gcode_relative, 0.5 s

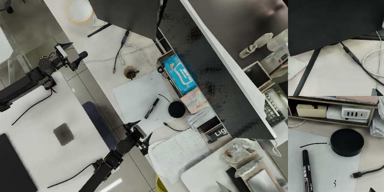R 330 -225 163, 89 15 -43, 17 -99 1, 81. L 246 324 152, 99 11 -12, 10 -99 -2, 88. Camera 340 -213 1463, 6 10 -99, 84 -55 -1

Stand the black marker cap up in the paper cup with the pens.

T1 G91 G1 X48.2 Y36.1 Z-23.0 A-3.7 B13.3 C2.8 S69.3
